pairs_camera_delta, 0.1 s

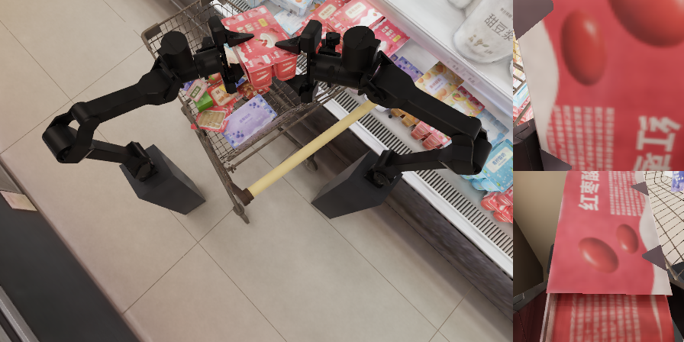R 59 -264 671, -88 -32 35, 14 54 83, 78. L -13 -304 709, 94 -32 8, -11 -54 -83, 60. Camera 1149, 1 -24 -97

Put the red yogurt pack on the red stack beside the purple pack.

R: position x=-5 y=-2 z=+2 rotation rx=-0.1 ry=+0.1 rz=+0.2 grip=+1 | L: position x=+0 y=+0 z=+0 grip=-11
